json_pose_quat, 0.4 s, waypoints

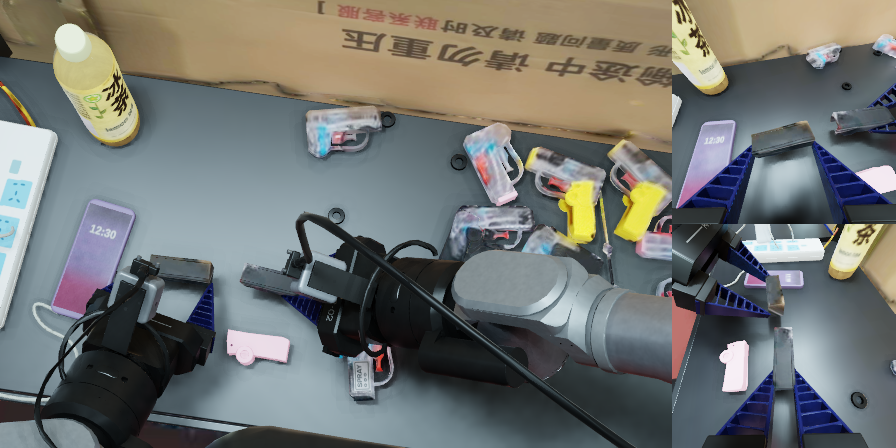R 313 57 45, 8 78 -62, 100 -10 0, 21. L 302 178 53, 81 -16 -57, -20 -98 0, 67. Camera 144 -16 1139, 22 3 -98, 15 -99 0
{"right": {"position": [0.313, 0.057, 0.045], "rotation": [0.292, -0.666, -0.604, -0.325], "gripper": 0.021}, "left": {"position": [0.302, 0.178, 0.053], "rotation": [0.045, 0.881, -0.090, 0.462], "gripper": 0.067}}

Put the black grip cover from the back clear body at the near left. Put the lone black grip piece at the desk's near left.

{"right": {"position": [0.297, 0.064, 0.019], "rotation": [0.296, -0.664, -0.607, -0.321], "gripper": 0.010}, "left": {"position": [0.261, 0.191, 0.032], "rotation": [0.061, 0.880, -0.117, 0.456], "gripper": 0.050}}
